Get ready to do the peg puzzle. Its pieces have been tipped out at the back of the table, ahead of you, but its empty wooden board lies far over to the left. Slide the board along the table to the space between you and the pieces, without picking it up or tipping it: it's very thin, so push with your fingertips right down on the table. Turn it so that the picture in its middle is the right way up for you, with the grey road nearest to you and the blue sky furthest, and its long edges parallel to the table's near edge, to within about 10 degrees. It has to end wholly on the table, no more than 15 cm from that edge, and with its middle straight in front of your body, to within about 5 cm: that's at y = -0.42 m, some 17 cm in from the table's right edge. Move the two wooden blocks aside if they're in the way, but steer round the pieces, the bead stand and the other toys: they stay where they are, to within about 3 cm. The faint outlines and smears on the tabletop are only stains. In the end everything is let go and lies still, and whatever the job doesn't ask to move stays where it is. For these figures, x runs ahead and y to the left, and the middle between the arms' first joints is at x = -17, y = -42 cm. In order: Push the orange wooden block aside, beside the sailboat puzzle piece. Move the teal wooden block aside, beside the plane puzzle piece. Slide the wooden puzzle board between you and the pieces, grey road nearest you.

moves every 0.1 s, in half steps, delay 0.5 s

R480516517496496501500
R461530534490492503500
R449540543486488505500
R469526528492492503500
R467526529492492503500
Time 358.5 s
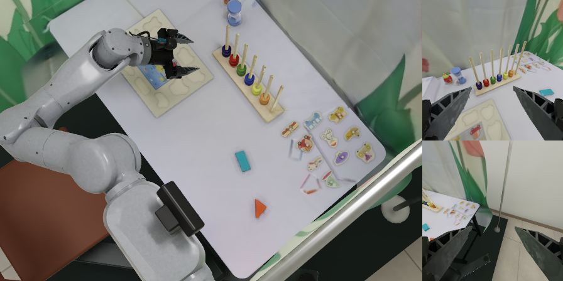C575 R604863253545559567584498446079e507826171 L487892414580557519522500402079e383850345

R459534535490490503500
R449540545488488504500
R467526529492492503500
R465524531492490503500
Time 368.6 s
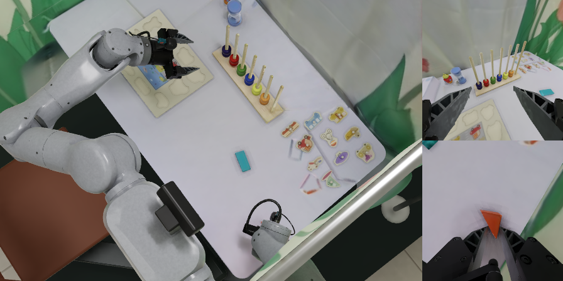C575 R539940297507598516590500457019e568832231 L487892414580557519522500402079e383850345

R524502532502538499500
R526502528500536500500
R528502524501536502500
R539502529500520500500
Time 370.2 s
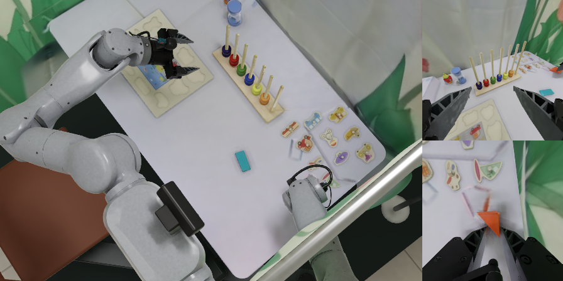C575 R569941321514599508552500415019e568838247 L487892414580557519522500402079e383850345

R469428488500500500513
R484448499503500500507
R498482501
hold
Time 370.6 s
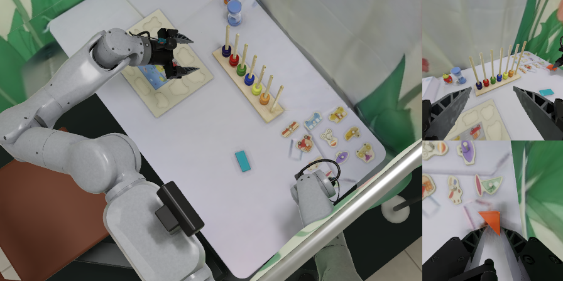C575 R571940323515598509552500415027e568836248 L487892414580557519522500402079e383850345

hold
hold
R481498512500484500510
R464498525502468499510
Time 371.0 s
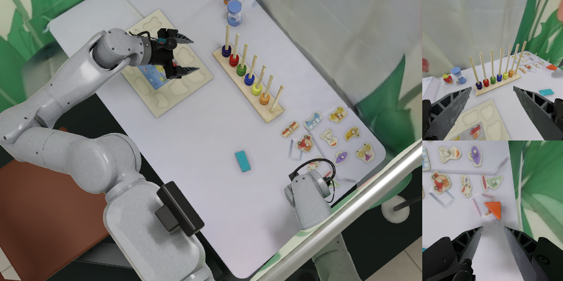C575 R567931321515599509552500415039e569833245 L487892414580557519522500402079e383850345

R451496531502462499505
R450496530500462500500
R451496531500462500500
R453496530502462499500
R451496531502462499500
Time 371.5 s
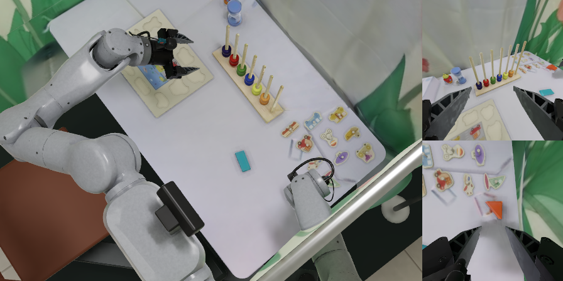C575 R564930323514598511561500421048e569833247 L487892414580557519522500402079e383850345

R453496530500462500500
R451498531500462500500
R454498532502462499500
R454500532502462499500
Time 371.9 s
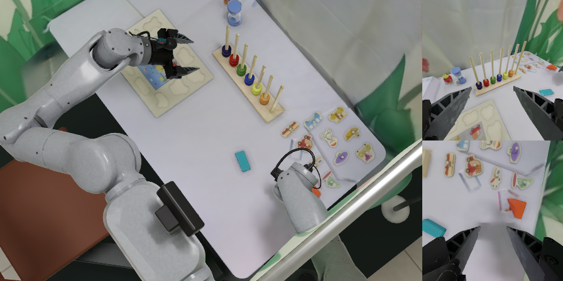C575 R554929329511598515580501440048e569832252 L487892414580557519522500402079e383850345

R455502531502462499500
R454506532500462500500
R454508532500462500500
R455510531502462499500
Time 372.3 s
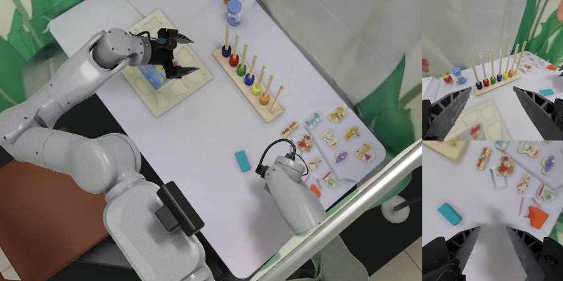C575 R544929335506598518594501465048e568831258 L487892414580557519522500402079e383850345

R455512531502464499500
R459514528500466500500
R465514523500472500500e480480550
R473514517499478498500e482474546
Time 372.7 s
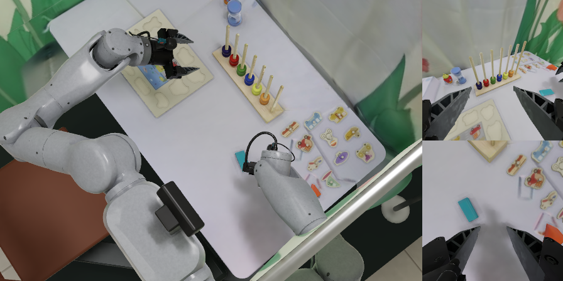C575 R535929342501598520600501492048e565831265 L487892414580557519522500402079e383850345

R491504514499486496500
R490504513502488499500
R490508510502488499500
R489508508500488500500e487484527
